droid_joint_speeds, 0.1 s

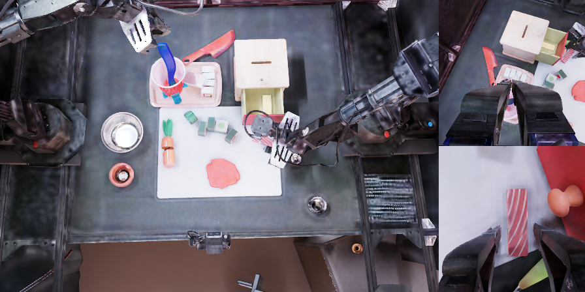R joints 21 0 52 -46 28 81, -44 -167 22, 21 35 -91, 93 -37 7, 35. L joints 20 -17 6 1 62 -1, 135 93 347, 21 -59 -78, -94 -33 0, 0. Camera -307 -7 1070, 24 -1 -97, -3 -100 1

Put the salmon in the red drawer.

[0.01, -0.02, -0.01, -0.04, -0.02, 0.06, 0.61, 0.00, 0.00, 0.00, 0.00, 0.00, 0.00, 1.00]
